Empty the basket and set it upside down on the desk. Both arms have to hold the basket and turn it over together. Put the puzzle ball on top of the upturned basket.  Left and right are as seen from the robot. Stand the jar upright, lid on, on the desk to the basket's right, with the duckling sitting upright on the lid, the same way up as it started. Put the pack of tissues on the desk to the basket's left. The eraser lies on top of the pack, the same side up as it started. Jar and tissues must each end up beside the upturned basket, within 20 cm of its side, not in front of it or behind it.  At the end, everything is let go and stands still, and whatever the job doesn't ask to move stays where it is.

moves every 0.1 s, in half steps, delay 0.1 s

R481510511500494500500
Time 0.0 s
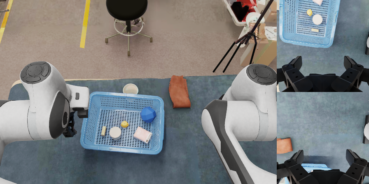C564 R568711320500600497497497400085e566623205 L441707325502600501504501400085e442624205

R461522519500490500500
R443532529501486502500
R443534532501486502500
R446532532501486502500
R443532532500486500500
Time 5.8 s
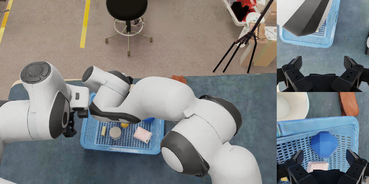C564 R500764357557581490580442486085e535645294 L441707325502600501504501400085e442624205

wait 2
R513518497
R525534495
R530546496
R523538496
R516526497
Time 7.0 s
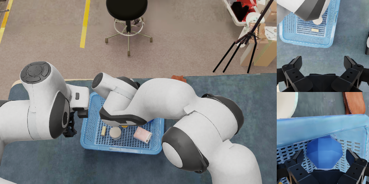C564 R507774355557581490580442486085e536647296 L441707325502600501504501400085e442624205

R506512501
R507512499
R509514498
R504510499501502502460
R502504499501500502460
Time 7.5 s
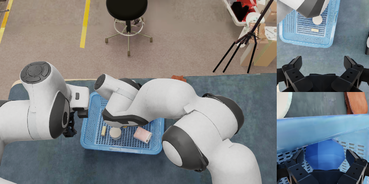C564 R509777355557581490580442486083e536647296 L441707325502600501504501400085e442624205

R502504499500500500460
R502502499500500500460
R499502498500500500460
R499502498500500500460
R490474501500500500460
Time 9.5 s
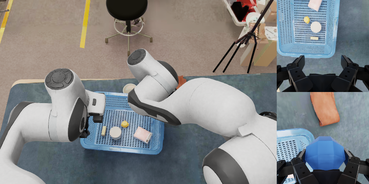C564 R528747359535593494592464483068e555624275 L452719326502600500494500400074e441621211

R567510509502498512490 L546552508500510500500
R563518507502500512490 L546550508500510500500
R563520507502500512490 L549550509500510500500
R563522510503500513490 L548552507500512500500
R562522508503500513490 L548552507500510500500
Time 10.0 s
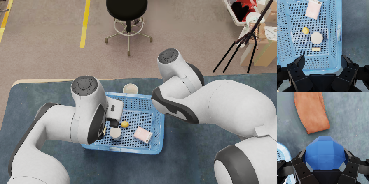C564 R546752362525597495595474483068e561623273 L464731328501600500483501401074e441618222

R562522508502500512490 L546552508500510500500
R563522510502498512490 L546550508500510500500
R560524512502498512490 L548552507500512500500
R561524511502500512490 L547552510500512500500
R560526510502500512490 L547552510500512500500
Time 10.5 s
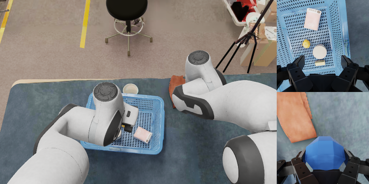C564 R563758365516599497597484482068e566623275 L476745329501600500473500404074e445616237

R560526512502500512490 L546550508498510501500
R560532512502500512490 L546550508500510503500
R556536514502498512490 L546550508501510502500
R541542512503498513490 L547552510500510500500
R530546508503500516490 L543550508500510500500
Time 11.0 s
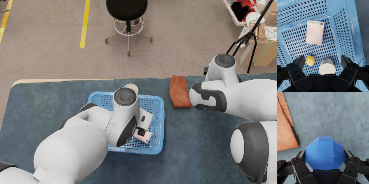C564 R578766367506600499598494482068e572626280 L488758331500600500463500407074e450617253

R511530504502500512490 L526530507500506500500
R501508504 L522524505500506500500
R493492504 L519524505500506500500
R494494502 L528530505500506500500
L522526505
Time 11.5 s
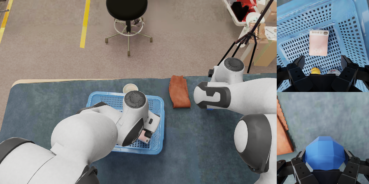C564 R581771368500600500598500482068e575629284 L496766332501600500457500410074e454620264

L514514504501504502500
L513512503
L511516501498502501500
L510516502
L509512505500504500500
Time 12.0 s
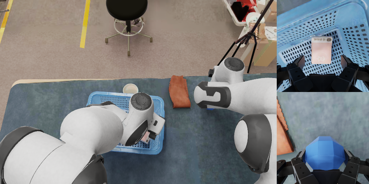C564 R581771368500600500598500482068e575629284 L499770333500600499454499411074e456622270

L510510502
L511512501
L504508502
L503504503
hold
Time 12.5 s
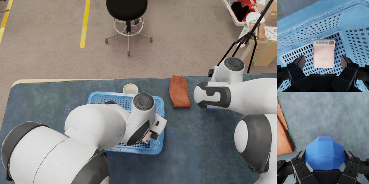C564 R581771368500600500598500482068e576629284 L501772333500600500453500412074e457623273

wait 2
R500510500 L499518498500504500500
R500518500 L497530497
R500524500 L499536498500504500500
R501516502 L500518500
R503512503 L501510502
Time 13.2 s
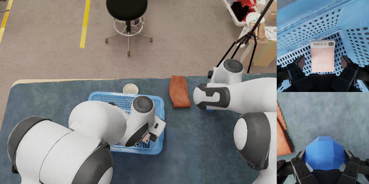C564 R581774368499600500598501482068e576630286 L501777333500600499450499413074e458625277

R503512503 L500512500
R503518500 L499518498
R503514500 L501514502
R504512502 L501512502
R503510503 L501512502
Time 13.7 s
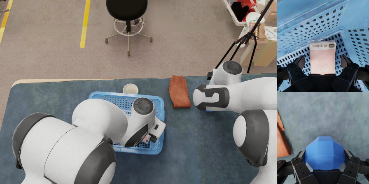C564 R581777367499600500598501482068e576632287 L501780333500600500450500413074e459627279

R501514502 L500516500
R501510502502500499516 L501510502500500500460
R501506502502500499516 L501504502500500500460
R503502500502500499516 L501500502500500500460
R503502500499500498511 L500500500500500500460
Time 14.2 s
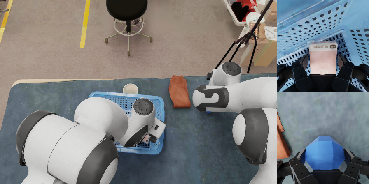C564 R581778368499600500598501482078e576632288 L501782333500600500450500413057e460628281

R503502500 L500500500500500500460
L500500500500500500460
L499500498500500500460
L499500498500500500460
L499500498500500500460
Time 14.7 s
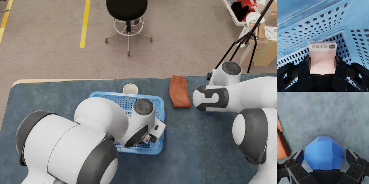C564 R581778368500600500598500482084e576632288 L501782333500600500450500413042e460628280

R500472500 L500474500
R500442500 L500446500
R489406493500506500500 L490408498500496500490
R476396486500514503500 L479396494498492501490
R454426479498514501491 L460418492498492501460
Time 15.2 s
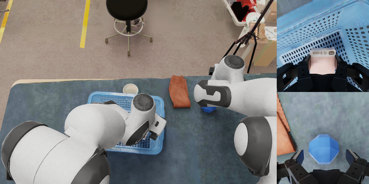C564 R580765368500600500598500479084e574627281 L500770333500600500452500412041e456623271

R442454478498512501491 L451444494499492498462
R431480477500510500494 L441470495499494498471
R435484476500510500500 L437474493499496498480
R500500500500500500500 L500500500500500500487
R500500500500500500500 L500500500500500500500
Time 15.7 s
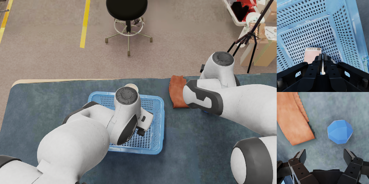C564 R566756364500600500596500470076e569622271 L487758332499600499458499409003e450617255

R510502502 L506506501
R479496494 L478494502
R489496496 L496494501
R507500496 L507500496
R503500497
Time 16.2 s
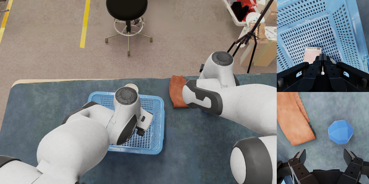C564 R566756364500600500595500470076e569622271 L487758332499600499458499409001e450617255

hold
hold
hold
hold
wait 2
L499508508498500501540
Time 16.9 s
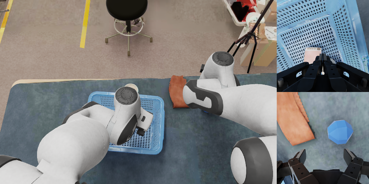C564 R567756364500600500595500470076e569622271 L487758332499600499458499409001e451617256

L498518520496500501540
L496526529496500501540
L493528532497500503540
L496514517500500503540
L496512514498500501540
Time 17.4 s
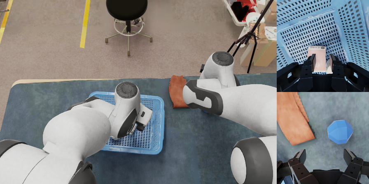C564 R567756364501600500595500470076e569622271 L487763337498600496458496409034e452619264

L496510514498500501536
L494516518498500501527
L497512513498500501519
L498508510498498501510
L498506510
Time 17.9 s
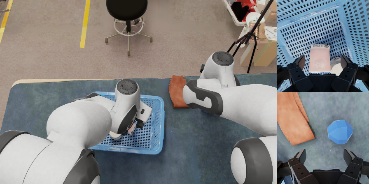C564 R566756364500600500595500470076e569622271 L486766340498600494458494409073e452621269

L497510513
L497510513
L496508511498500501500
L495504507
L497502503
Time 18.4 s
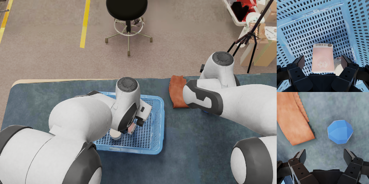C564 R566756364500600500595500470076e569622271 L486768342497600493459492409074e452623273

hold
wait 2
L499516498506502498492
L499530496509504498492
L498538494510504497494
L499522498
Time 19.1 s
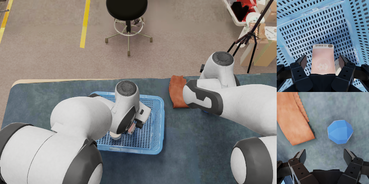C564 R566756364500600500595500470076e569622271 L486773341499600497456497410066e453624275

L500510503
L498512501
L500516500
L500516503
L500512503
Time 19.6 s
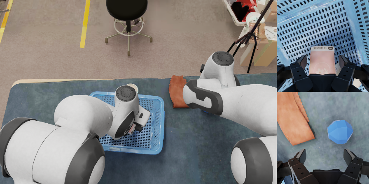C564 R566756364500600500595500470076e569622271 L486776341499600498456498410066e453625278

L500512503
L501514502
L501510502500500500460
L500504503500500500460
L498500501500500500460
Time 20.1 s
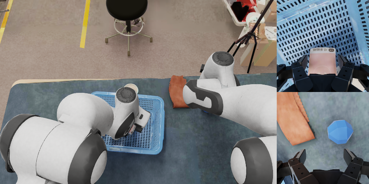C564 R566756364500600500595500470076e569622271 L486779341499600498456498410058e454627281

L498500501500500500460
L498500501500500500460
L498500501500500500460
L498500501500500500460
L500500500500500500460
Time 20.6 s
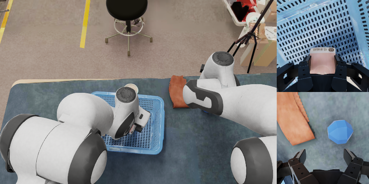C564 R566756364500600500595500470076e569622271 L486779342499600498456498410042e454626280

R492478496500504500500 L500472500
R482458494500508500500 L500446500
R460462486500510500500 L485426494499496493490
R446486482500508500500 L471430487497492487490
R456508485500506500500 L468454487497492487490
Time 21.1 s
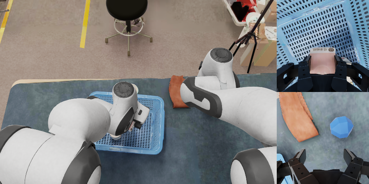C564 R561749362500600500594500465076e567620266 L484769342502600498458499409042e452622271

R456506488500506500500 L465462490498494488490
R447502484500506500500 L464464488499496490490
R427506478500508500500 L442464483499496490490
R428508477502508499500 L436466483498496491490
R436510480502508499500 L443472482498496491490
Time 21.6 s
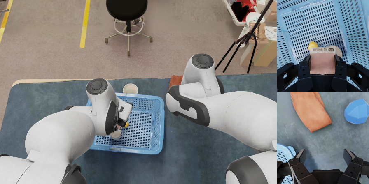C564 R546751357500600500591500460076e564619264 L472759339512599497463501407042e447618258

R438510482502510499500 L443474485498494491490
R434510480502510499500 L442474483498494491490
R435512481500508500500 L440472485498496488490
R435514481500508500500 L442474483498496488490
R435512484500510500500 L439474483497494490490
